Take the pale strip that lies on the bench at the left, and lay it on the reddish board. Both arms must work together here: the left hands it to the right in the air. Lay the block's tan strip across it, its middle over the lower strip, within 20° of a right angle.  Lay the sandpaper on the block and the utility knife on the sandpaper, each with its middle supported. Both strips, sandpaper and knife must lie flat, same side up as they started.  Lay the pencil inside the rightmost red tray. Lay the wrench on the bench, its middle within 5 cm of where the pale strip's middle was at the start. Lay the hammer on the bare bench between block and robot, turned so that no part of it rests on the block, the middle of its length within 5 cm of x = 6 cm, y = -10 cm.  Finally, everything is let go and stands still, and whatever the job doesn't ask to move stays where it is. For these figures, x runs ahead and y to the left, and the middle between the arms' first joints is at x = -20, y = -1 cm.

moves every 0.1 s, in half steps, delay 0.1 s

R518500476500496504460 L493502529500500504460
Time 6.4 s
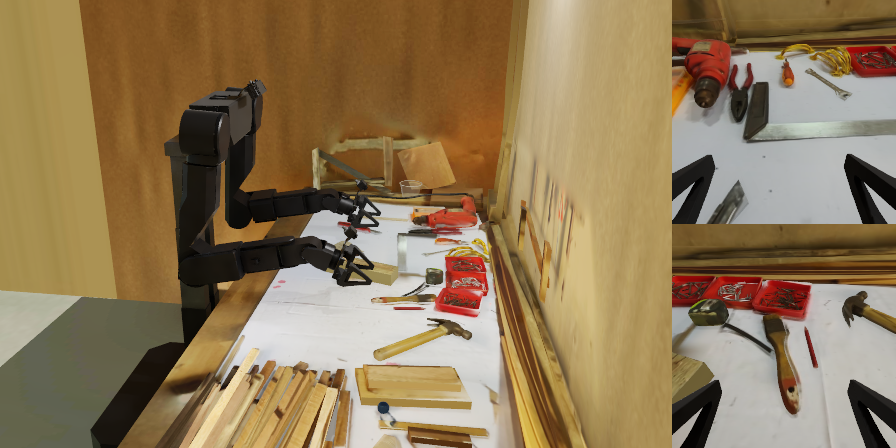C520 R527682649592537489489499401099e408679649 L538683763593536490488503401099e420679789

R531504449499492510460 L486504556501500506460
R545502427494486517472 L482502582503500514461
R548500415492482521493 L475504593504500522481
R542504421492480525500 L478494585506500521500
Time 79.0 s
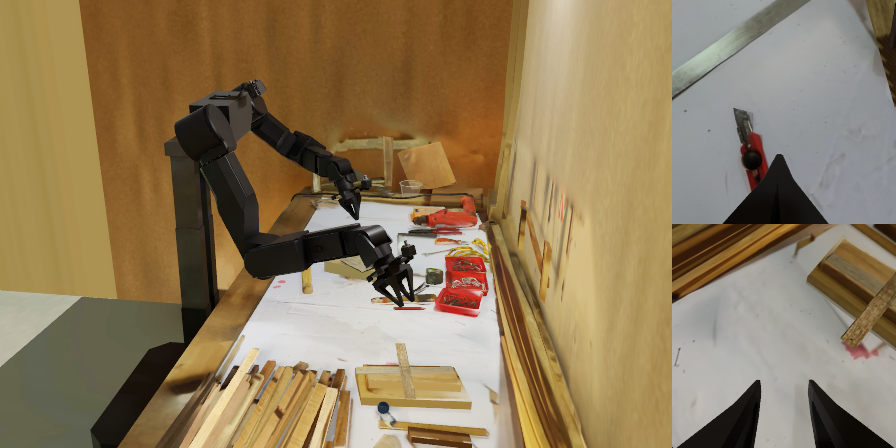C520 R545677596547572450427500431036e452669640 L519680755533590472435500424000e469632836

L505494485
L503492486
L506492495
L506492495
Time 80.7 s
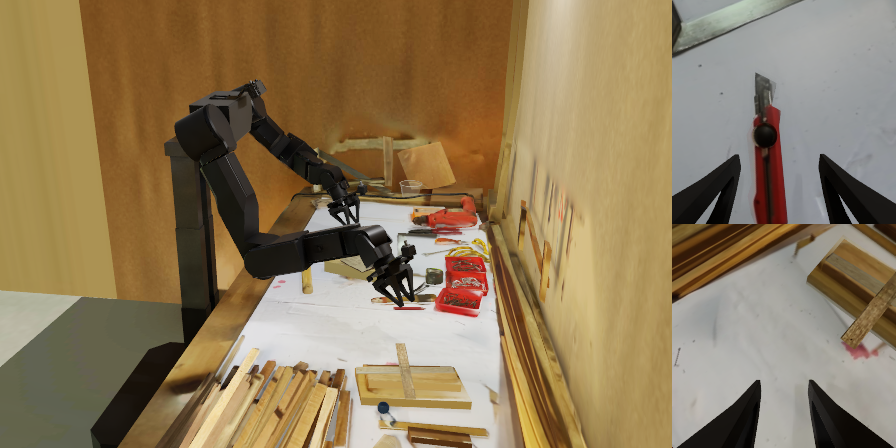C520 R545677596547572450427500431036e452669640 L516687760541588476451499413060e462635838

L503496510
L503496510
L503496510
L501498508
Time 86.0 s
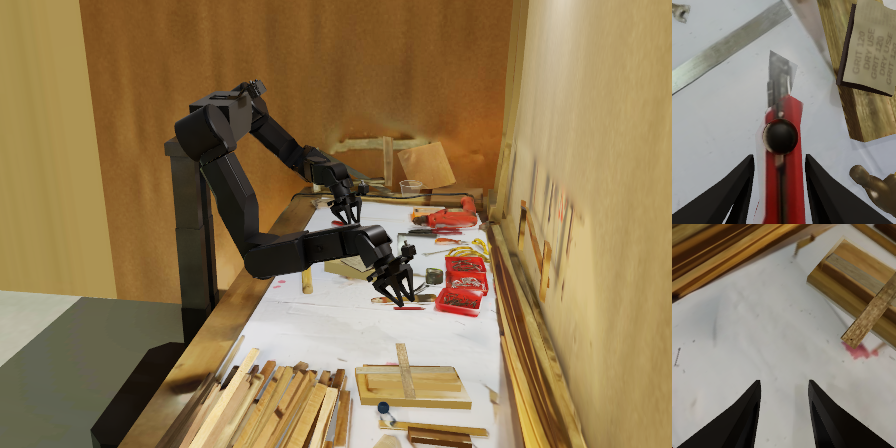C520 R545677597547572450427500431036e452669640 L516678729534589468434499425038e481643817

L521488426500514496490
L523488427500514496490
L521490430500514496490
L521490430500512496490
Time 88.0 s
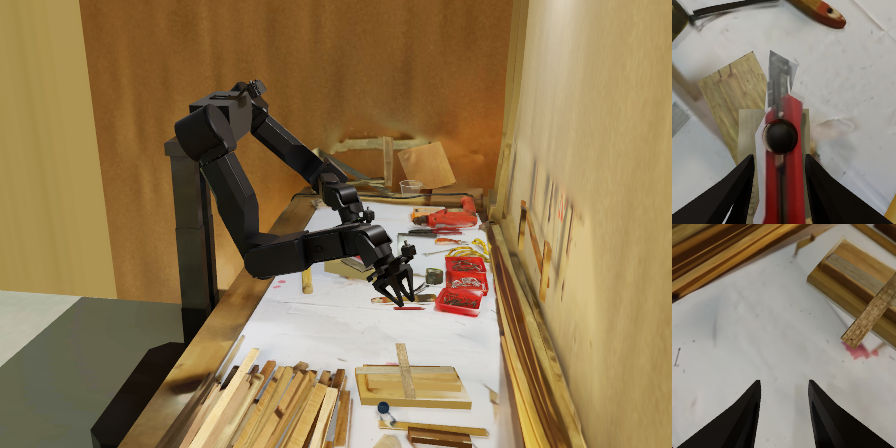C520 R545677597547572450427500431036e452669640 L521685689529588462419500441038e497644783

L502506502
hold
hold
L502500502500500500520
L502500502500500500520
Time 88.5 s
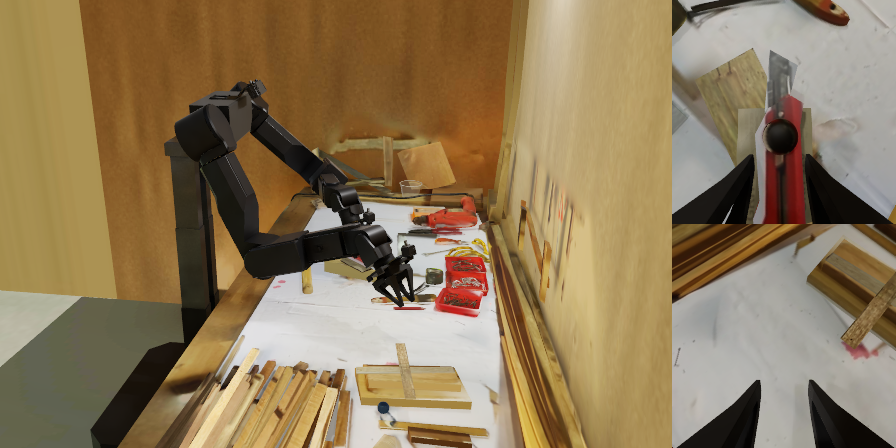C520 R545677597547572450427500431036e452669640 L521686689528588462419500441039e497645783

L502500502500500500519
hold
hold
hold
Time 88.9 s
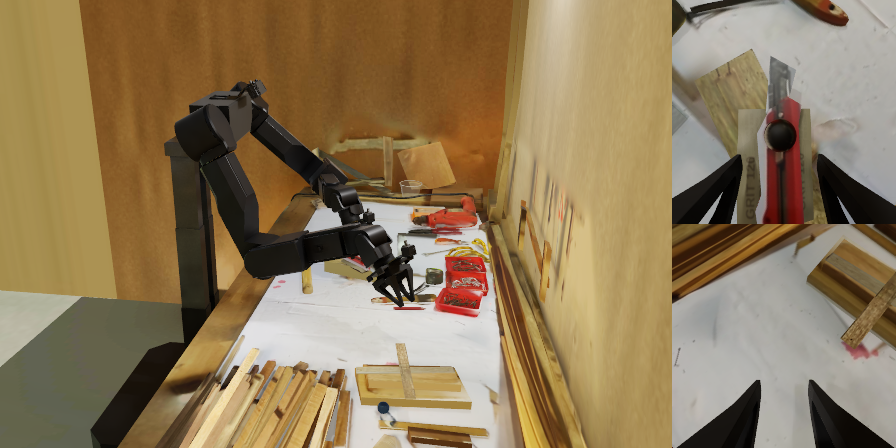C520 R545677597547572450427500431036e452669641 L521686689528588462419500441057e497644783

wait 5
R505506528502494500500 L500472500
R510512557502486502500 L500446500
R514516575502470504500 L519432506496494496500
R512518575504460504500 L544426514493486495500
R501512552502462504500 L553450525496472496500
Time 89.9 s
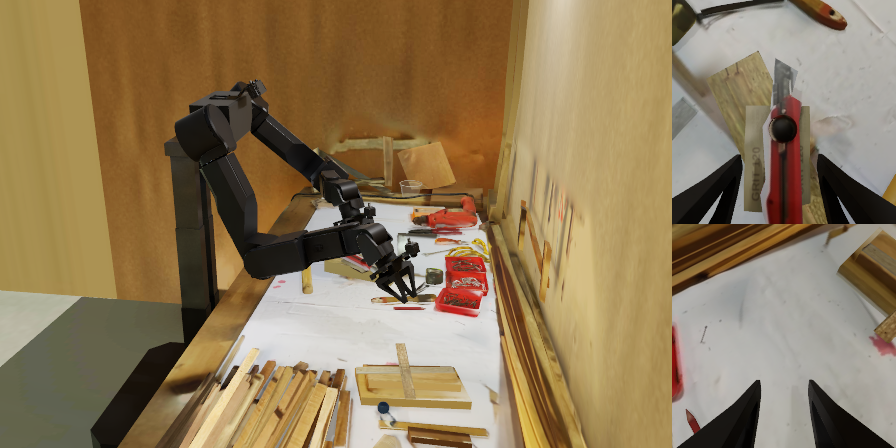C520 R549681611555575464444501417036e450670641 L524678691529589465425499434057e499642784

R500508544500462504500 L556468533498462496500
R502506536498462504500 L554480533500460496500e512482497
R499508534496462504500 L551484529500462496500e515480492
R500512540498460504500 L553484527502462496500
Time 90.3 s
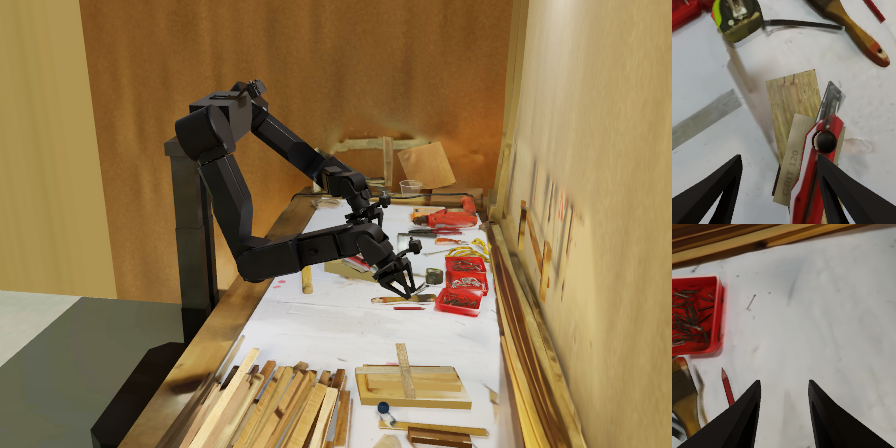C520 R550682620561577479466501406036e447670639 L533675698538588472444498417057e500641783

R500514542499460506500 L549490527502462498500
R502514538497470506500 L542492518500468498500
R501516534497478506500 L539486512500474496500
R501518534498482504500 L537484510500478496500e523468486
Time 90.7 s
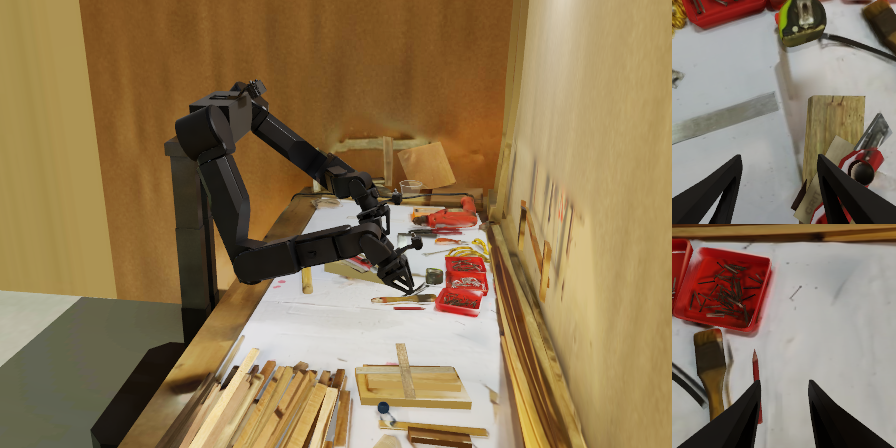C520 R552684629562578493489500401036e446669635 L540677704542589484465499406057e502639782

R500516522500486504500 L533482507500484496500e523464490
R500514516500492504500 L527480505503490494500
R499514510 L519490506502490496500
R501512512 L516494502500494496500
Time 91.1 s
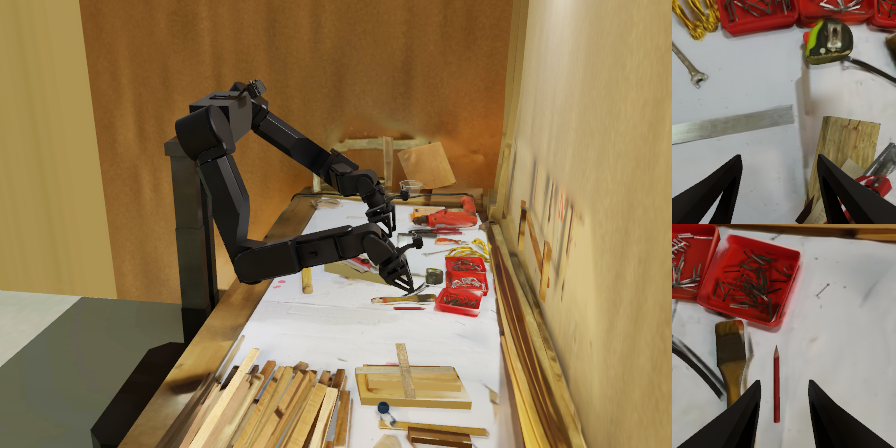C520 R552685633561579497495500400036e447669635 L545675707545589488476499403057e504635780

R501512512 L516490500500494496500
R502514516 L516490500500494498500e513476493
R502514520 L518490500500494498500e515474492
R502514518 L518482500501496494500
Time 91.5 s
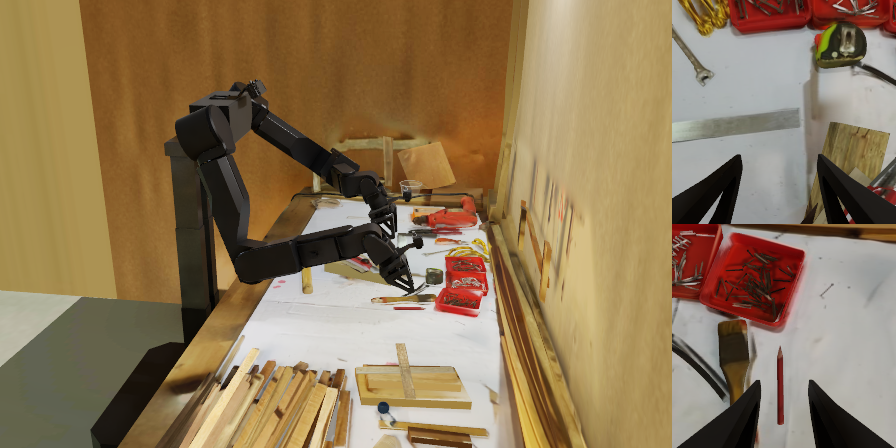C520 R552686635561579497495500400036e447670636 L547675707544589490480499402057e504634780

R499512512 L512488501
R498510504 L506492495
R498508502 L504494496
R498508504 L504492496
R498508504 L504492496
R498508504 L504492496
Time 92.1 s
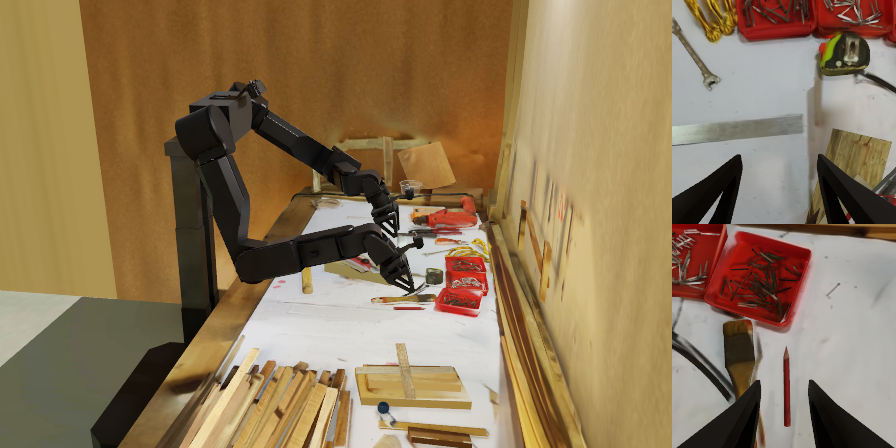C520 R553687636561579497495500400036e447670637 L548675708546588491482499402057e505633780

R498506502 L502492496
R498504500 L502494496
hold
hold
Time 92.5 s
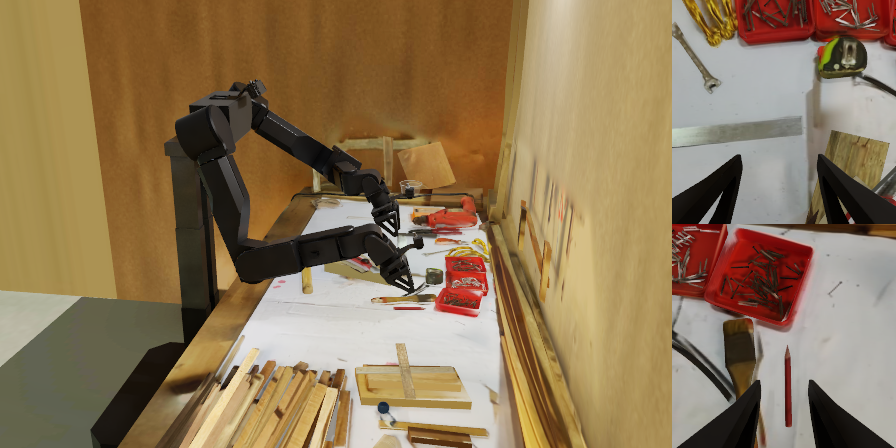C520 R553687636561579497495500400036e447670637 L549674707547588491482499402057e506632780

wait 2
R500524498
R500540498
R494550499
R494538499500498504500
R498526498
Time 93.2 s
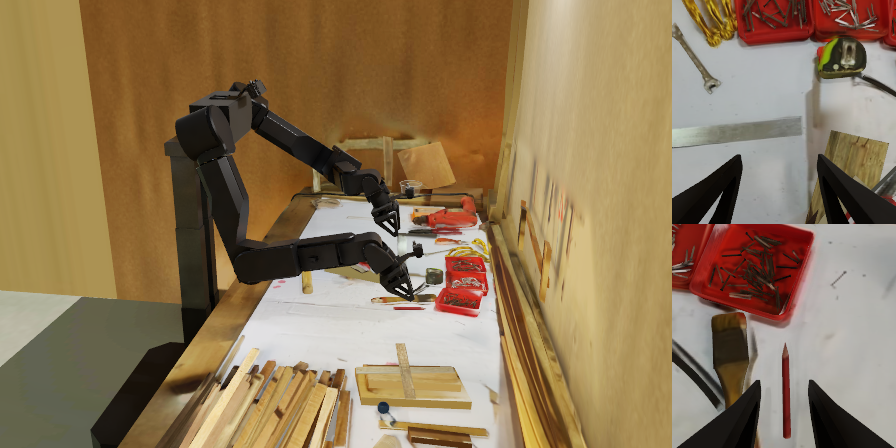C520 R552694636561580497495500400036e446670637 L549674707547588491482499402057e506632780

R502520498
R500520496
R498520496
R498518496
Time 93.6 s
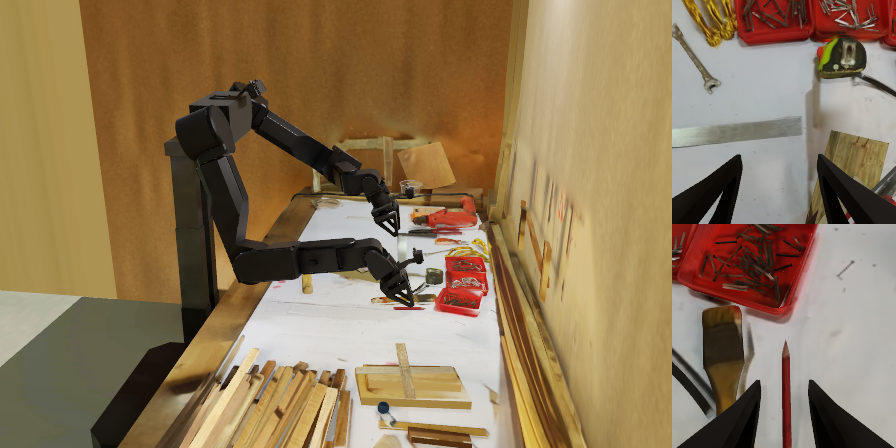C520 R553698636561579497495500400036e446670637 L549674707547588491482499402057e506632780

R498516496
R498516496
R498510498
R498506498
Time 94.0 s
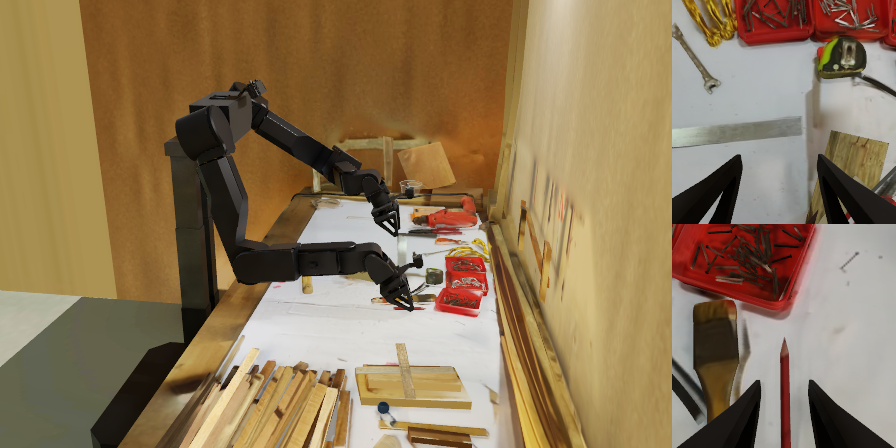C520 R553700636561580497495500400036e445671637 L549674707547588491482499402057e506632780

hold
hold
hold
R502500498500498500463
R502500498500498500463
